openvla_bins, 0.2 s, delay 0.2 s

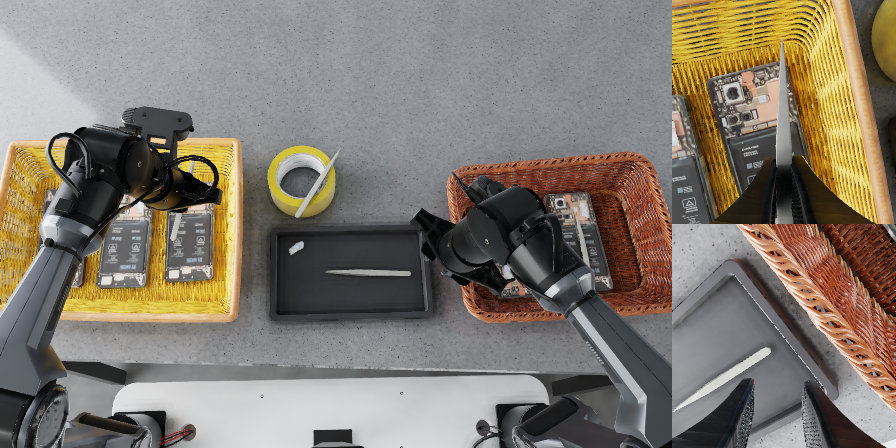R 148 51 796, -14 23 96, 75 66 -4, 26. L -216 -39 801, 5 12 99, 98 16 -7, 8. Camera 861, 1 -35 -94

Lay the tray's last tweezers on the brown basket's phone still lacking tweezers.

115 128 129 124 133 148 68 111 135 127 126 126 120 4
